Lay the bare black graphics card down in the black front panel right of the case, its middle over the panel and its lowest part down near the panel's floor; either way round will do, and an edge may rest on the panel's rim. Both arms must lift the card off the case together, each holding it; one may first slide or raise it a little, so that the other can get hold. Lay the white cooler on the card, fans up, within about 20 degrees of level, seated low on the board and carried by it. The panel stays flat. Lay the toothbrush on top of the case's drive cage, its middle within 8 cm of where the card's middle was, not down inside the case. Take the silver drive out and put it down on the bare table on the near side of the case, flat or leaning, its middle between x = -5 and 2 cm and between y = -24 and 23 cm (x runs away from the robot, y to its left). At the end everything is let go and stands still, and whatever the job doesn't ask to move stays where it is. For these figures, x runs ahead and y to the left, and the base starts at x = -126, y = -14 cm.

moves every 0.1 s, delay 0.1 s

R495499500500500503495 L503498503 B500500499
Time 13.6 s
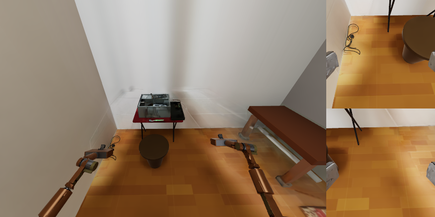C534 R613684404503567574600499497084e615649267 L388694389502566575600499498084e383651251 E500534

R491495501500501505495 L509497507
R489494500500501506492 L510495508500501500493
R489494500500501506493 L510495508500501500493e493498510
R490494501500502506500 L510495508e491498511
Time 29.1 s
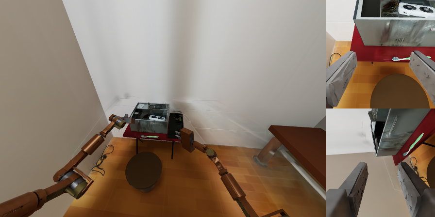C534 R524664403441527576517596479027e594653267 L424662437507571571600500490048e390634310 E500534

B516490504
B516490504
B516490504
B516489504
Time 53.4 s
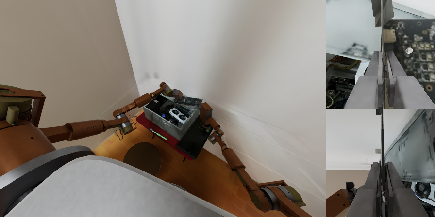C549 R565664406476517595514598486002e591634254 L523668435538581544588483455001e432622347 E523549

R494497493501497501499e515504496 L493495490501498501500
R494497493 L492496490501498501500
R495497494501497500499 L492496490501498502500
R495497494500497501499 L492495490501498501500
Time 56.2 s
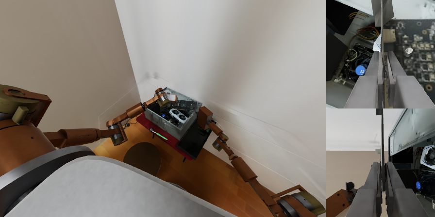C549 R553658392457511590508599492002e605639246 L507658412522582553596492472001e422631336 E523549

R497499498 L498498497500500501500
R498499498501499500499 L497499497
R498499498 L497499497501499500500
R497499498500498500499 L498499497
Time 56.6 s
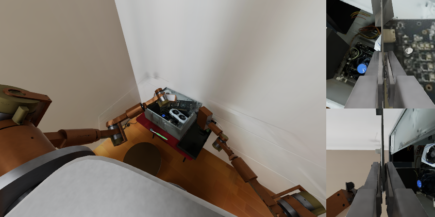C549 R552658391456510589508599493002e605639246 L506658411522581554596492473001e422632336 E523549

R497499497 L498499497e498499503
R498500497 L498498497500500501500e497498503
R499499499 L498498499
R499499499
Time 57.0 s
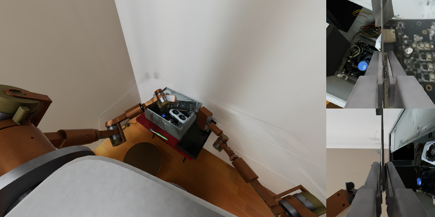C549 R552658390455510589507599492002e606639245 L504658410520582554596493475001e421632336 E523549

hold
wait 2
B501499495
B501499489
B501499484
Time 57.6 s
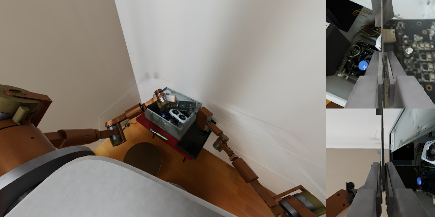C549 R552658390455511589507599492002e606639244 L505658410521582554596493474001e422632337 E523549

B500499482
B500499480
B500499480
B500499480
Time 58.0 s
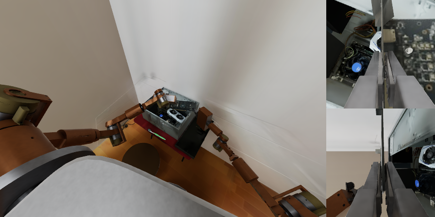C549 R552658390456511589507599492002e606639245 L505658410521582553596493474001e421632336 E523549

B500499480
B500499479
B500499479
B500499479
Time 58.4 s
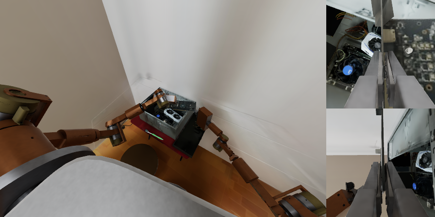C548 R554660390455511589507599492002e608641245 L506660409521582554596493474002e422634336 E523549

B500499479
B500499479
B500500479
B500500480
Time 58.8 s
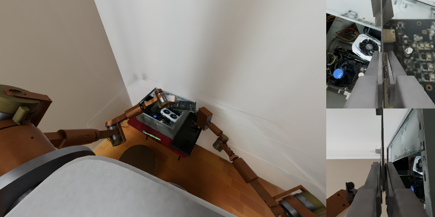C548 R554660390455511589507599492002e608641245 L506660409521582554596493474002e422634336 E523549

B500500480
B500500480
B500500479
B500500479
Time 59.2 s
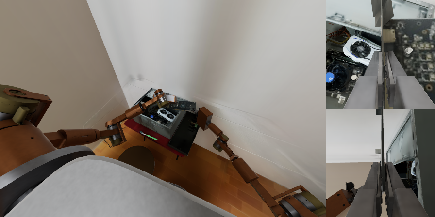C549 R553662389455511589507599492002e608643244 L506661409520582554596493474002e422635335 E523549

B500500479
B500500480
B500500480
B501500479
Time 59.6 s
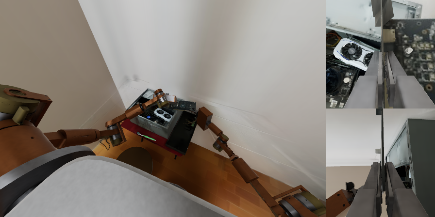C548 R551659394455511589507599492002e606640249 L504658413521582553596493474002e420633340 E523549

B500500479
B500500479
B500500479
B500500480
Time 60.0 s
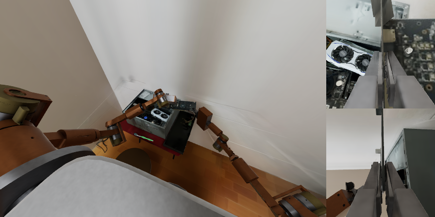C548 R551659394455511589507599492002e605640249 L504658413520582554596493474002e420633340 E523549

B501500480
B500500480
B500500479
B500500479
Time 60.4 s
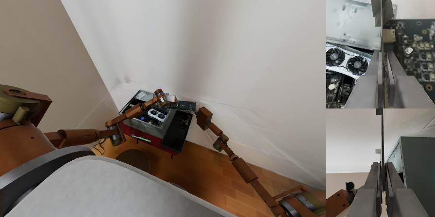C548 R553660391455511589507599492002e608642247 L505660410520582554596493475002e422634336 E523549

B500500479
B501500479
B500500479
B500500480
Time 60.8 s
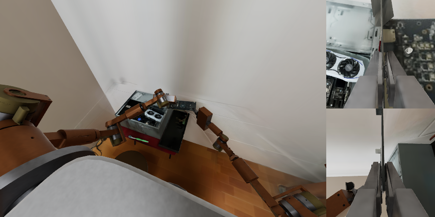C548 R554660391455511589507599492002e608642246 L506660410520582554596493474002e423634337 E523549

B500500480
B500500480
B500500479
B500500479
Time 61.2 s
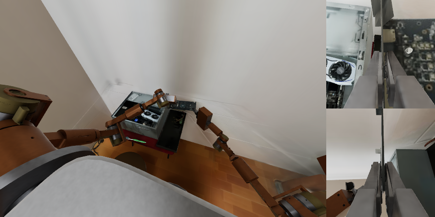C547 R550661391456511589507599492002e604642246 L503660411521582553596493473002e419634338 E523549

B500500479
B500500479
B500500479
B500500479
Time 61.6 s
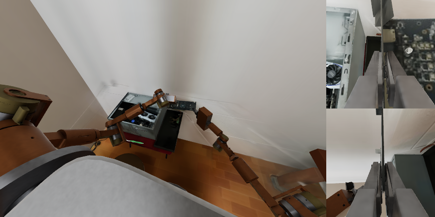C547 R550661391456511589507599492002e604642246 L503660411521582553596493473002e419634338 E523549

B500500480
B500500480
B501500480
B501500480
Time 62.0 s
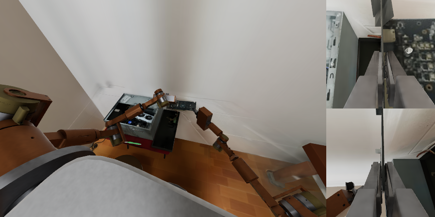C548 R554661390456511589507599492002e609642245 L507661410521582553596493474002e423635336 E523549

B500500479
B500500479
B500500479
B500500479
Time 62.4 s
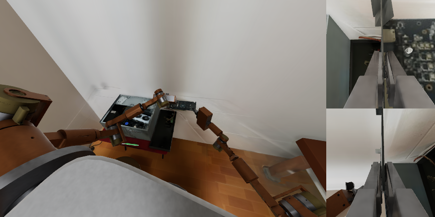C548 R554661390455511589507599492002e608642246 L507661410520582554596493474002e423635336 E523549

B500500479
B500500480
B500500480
B500500480
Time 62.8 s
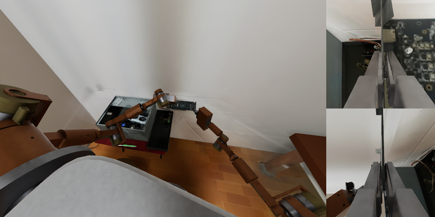C548 R553659391456511589507599492002e606640246 L506658411521582553596493473002e422633339 E523549

B500500479
B500500479
B500500479
B500500479
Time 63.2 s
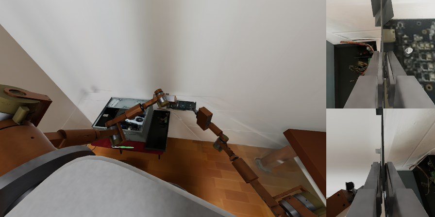C548 R553659391456511589507599492002e606640246 L506658411521582553596493473002e422633339 E523549

B500500479
B500500480
B500500480
B500500480
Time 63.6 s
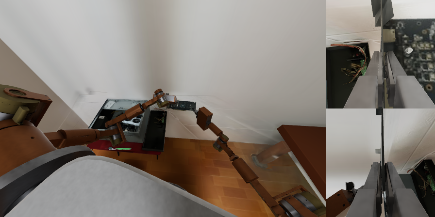C548 R552659392456511589507599492002e606640247 L505658411521582553596493473002e421633338 E523549

B500500479
B500500479
B500500479
B500500479
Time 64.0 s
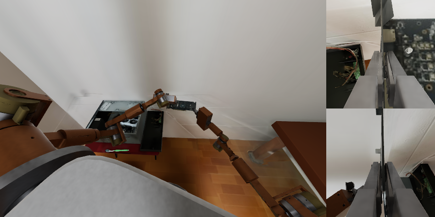C548 R553660391456511589507599492002e606642246 L506660411521582553596493473002e421634338 E523549

B500500479
B500500485
B500500491
hold
